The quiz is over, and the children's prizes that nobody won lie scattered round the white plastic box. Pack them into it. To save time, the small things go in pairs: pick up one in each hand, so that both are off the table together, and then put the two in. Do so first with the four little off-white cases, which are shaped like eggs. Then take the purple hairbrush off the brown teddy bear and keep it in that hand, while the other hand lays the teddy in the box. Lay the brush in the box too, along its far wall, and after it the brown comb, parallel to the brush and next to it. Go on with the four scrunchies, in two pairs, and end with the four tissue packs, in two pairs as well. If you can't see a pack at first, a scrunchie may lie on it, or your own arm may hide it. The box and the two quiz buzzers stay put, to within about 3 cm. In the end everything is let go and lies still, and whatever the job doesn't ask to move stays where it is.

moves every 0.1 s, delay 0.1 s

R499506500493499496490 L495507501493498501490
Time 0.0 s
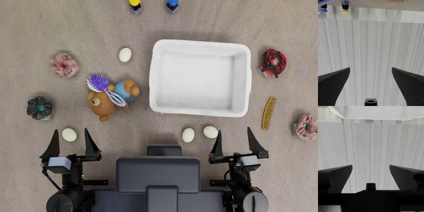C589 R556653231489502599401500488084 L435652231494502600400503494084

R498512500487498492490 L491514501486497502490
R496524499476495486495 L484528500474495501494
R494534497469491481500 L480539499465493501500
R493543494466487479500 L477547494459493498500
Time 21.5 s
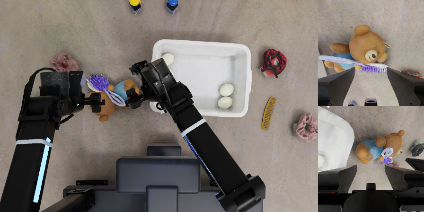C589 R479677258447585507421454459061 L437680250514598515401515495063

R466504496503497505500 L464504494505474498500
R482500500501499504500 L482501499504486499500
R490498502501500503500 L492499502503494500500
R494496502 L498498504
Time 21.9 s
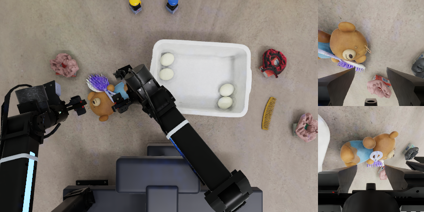C589 R470680256444583507425453454061 L426682247512597522407518468063

R495495502 L498498503
R495496501 L498498503
R495496501 L497498503
R496496500 L498499502
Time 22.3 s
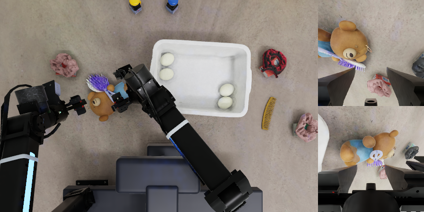C589 R469679257444582508425453454061 L426682247511597523407519468063

R497497499 L498499502
R498498499
R498499500
R499499500
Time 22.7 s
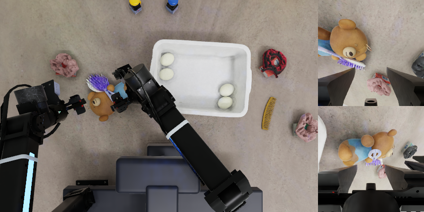C589 R468679257443582507426452453061 L426681247511597524407518467063

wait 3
R491506497501497501500
R483513495502495502500
R481519493502496502500
R486523493
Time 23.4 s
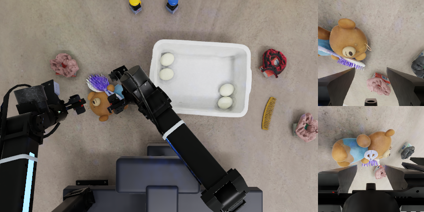C589 R463682255440580506429451449061 L426681247511597524407518467063

R491520496
R494517499
R498511500
R501507501
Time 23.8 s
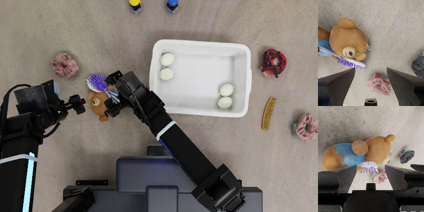C589 R460687253440579506430451449061 L426681247511597524407518467063

R502505501
R502504501
R503505501
R503505501
R502504500
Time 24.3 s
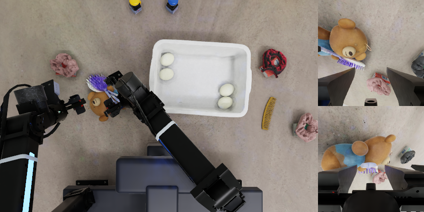C589 R460688253440580507430451449061 L426681247511597524407518467063

R501502501
hold
hold
hold
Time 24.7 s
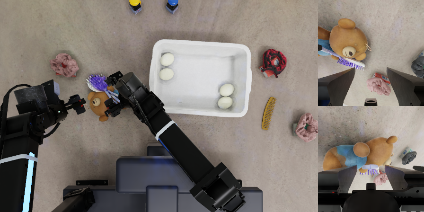C589 R461688253440580507429451449061 L426681247511597524407518467063

hold
R501501500500500500460
R502503499500500500460
R502503499500500500460
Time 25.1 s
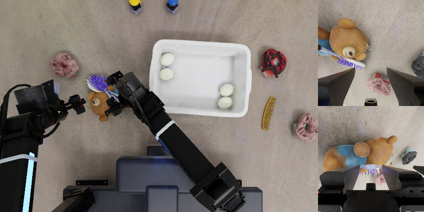C589 R461688253440580507429451449041 L426681247511597524407518467063

R501502499500500500467
R501501499500500500467
R501501499499500500467
R501501499
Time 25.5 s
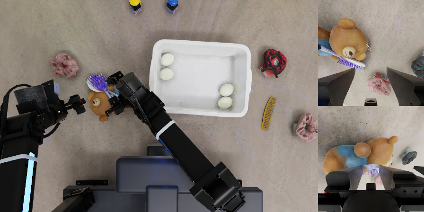C589 R461689253440580507429451449034 L426681247511597524407518467063

R501500498
R501500498
R501501499
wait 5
R500489501501499500490
R500478503
R501459507503499501490
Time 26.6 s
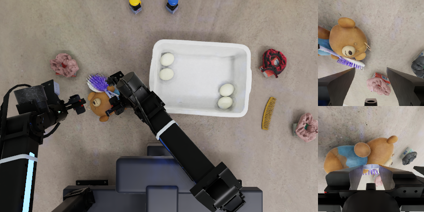C589 R462687253441581505428451450034 L426681248511597524407518467063

R502445512505498503490
R510449510503499503490
R518461503500500501490
R513481499
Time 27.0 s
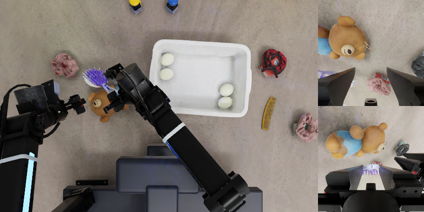C589 R466671256441580507428451450034 L426681248511597524407518467063

R503490500
R496493501502498502490
R495493502502498502490
R494493503502499502490
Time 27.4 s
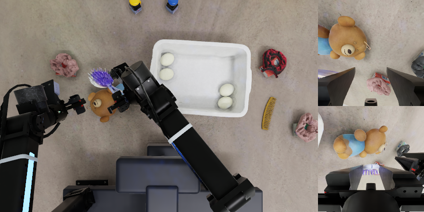C589 R468669255442581505427452451034 L426681248511597524407518467063

R495494503502499503490
R496497502502499502490
R497498501
hold
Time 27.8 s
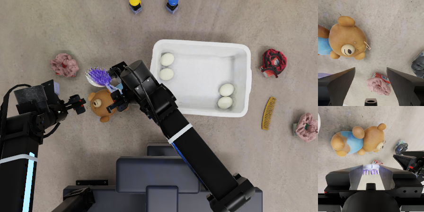C589 R467668256440580506429451449034 L426681248511597524407518467063

hold
hold
hold
R513499505502496499490 L502497496500500500489
R526497510503492498490 L504494493500500500489
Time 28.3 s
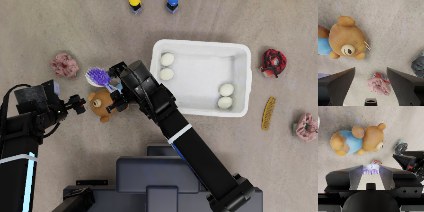C589 R467668256440580506430451448034 L426681247511597524407518467060

R548495519506488497490 L508489487500500499493
R561493524508484497490 L511486483
R569494524510481498490 L513485481500500498500
R570494522512479499490 L514486481
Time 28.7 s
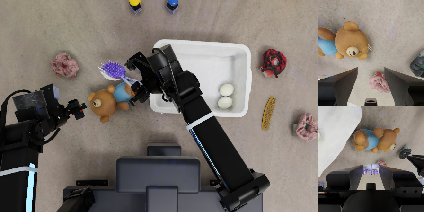C589 R489665266442581504438460432034 L429676243511596526407519467052

R569497519513479500490 L514489481500501498500
R569496518514479501490 L514491482500502498500
R569496517516480502490 L515496483501503497500
R569497516518481502490 L516499485501503497500
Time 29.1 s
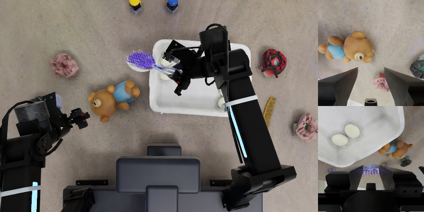C589 R513664276441581506454473416034 L433672237512596527407521469052

R569499514521482501490 L517507488500503498500
R568500514522482500490 L518514491500504498500
R566501513523482498490 L519526495500503499500
R564502511523483498490 L521534499501502499500
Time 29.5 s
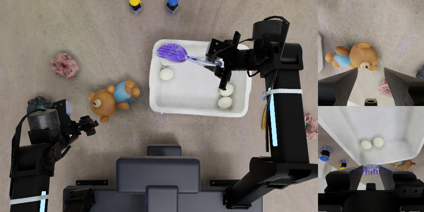C589 R542665284440579516473499404034 L439676233515595526406522473052

R548501507519486498490 L517535503
R535500505515489499490 L513531505
R513499502508493501490 L506516506
R500498499502497503490 L502505504
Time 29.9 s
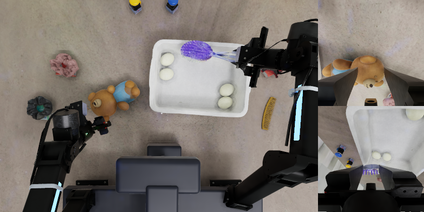C589 R562666289442577526490525404034 L446689233517595525406523475052

R495498497499499504490 L500499502
R494498497498500504490
R495498497498500504490
R495498497498500504490
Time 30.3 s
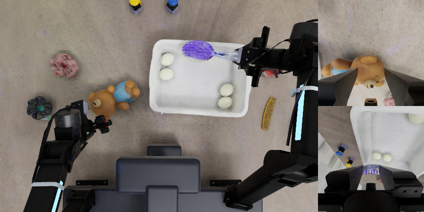C589 R561666289441576526491525404034 L446689233517595527406524475052

R496499497498500503490
R498500498
hold
hold
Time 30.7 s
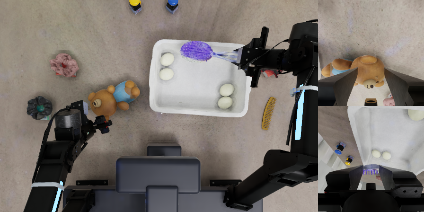C589 R560665288439575525490524403034 L446689233516595527406523475052

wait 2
L503511502
L507522503500501499500
L507526505
L506524507
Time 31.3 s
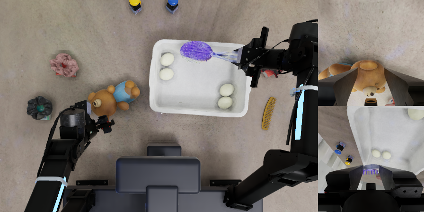C589 R560665288439575525490524403034 L447696233517595525406523475052

L505518508
L504513506
L502506505
L501502503
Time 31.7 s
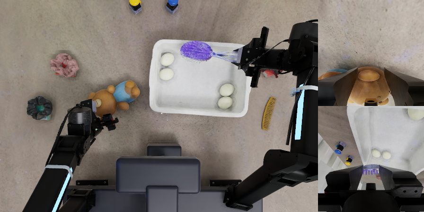C589 R560665288439575525490524403034 L449702235517595526406524475052

hold
hold
hold
hold
L500500500500500500460
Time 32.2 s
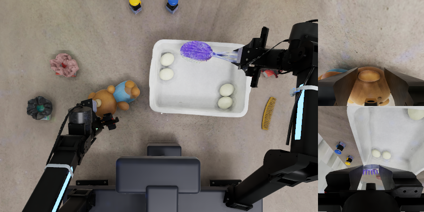C589 R560665288439575525490524403034 L449702235518595526406524475052

L500500500500500500460
L500500500500500500462
L500500500500500500465
L500500500500500500465
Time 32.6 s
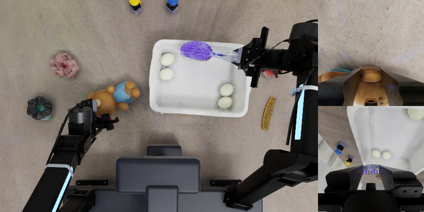C589 R560665288439575525490524403034 L449702235518595526406524476035

L500500500500500500466
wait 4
L498490499
L497479498
L502464501500498497490
L509456504500497494490
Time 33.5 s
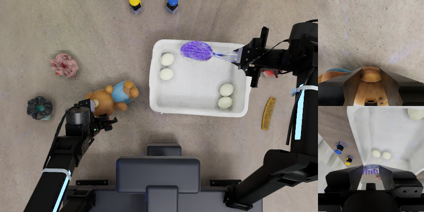C589 R560665288439575525490524403034 L448695236517595527406524474034

L523448508500498491490
L535445511499501489490
L550450513498511492490
L559459513497519496490
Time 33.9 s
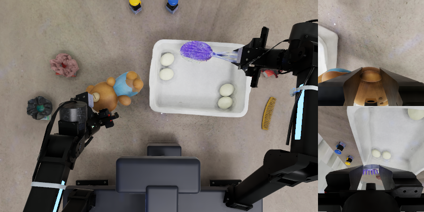C589 R560665288439575525490524403034 L457677241525592529409533476034

L567473510497527500490
L569481509498530503490
L571495508497531505490
L570505508497529506490
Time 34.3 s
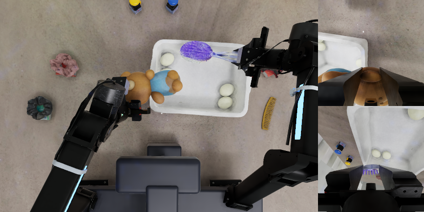C589 R560665288439575525490524403034 L483667247532593516405532507034

L561525506493519508490
L553538504491510508490
L536546501489500507490
L524546499490494506490
